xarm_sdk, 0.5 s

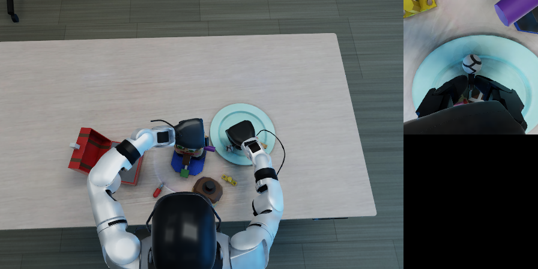R 366 -167 33, -1 -3 -100, 76 65 -3, 7, tips -8 76 127, -7 89 126, -47 40 57. L 337 -15 172, 34 -5 -94, -18 -98 -1, 7, tips 1 77 120, 0 91 125, 45 46 56. Camera 28 -32 1064, 34 -1 -94, -1 -100 1
right.set_servo_cartesian([366.1, -166.6, 32.6, -178.6, 1.0, 130.7])
right.set_gripper_position(64)
right.move_thumb(-7.8, 76.2, 126.8)
right.move_index(-7.4, 89.3, 126.0)
right.move_middle(-47.2, 40.4, 57.1)
left.set_servo_cartesian([337.2, -15.2, 172.1, -179.2, -20.2, -10.6])
left.set_gripper_position(63)
left.move_thumb(0.9, 76.7, 120.1)
left.move_index(0.2, 90.8, 125.2)
left.move_middle(45.0, 46.3, 56.4)

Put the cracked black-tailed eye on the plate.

right.set_servo_cartesian([365.9, -166.8, 32.6, -178.5, 1.0, 130.7])
right.set_gripper_position(0)
right.move_index(-7.5, 89.5, 126.1)
left.set_servo_cartesian([341.1, -21.4, 172.9, -181.0, -22.2, -10.7])
left.set_gripper_position(0)
left.move_index(0.3, 91.2, 125.4)
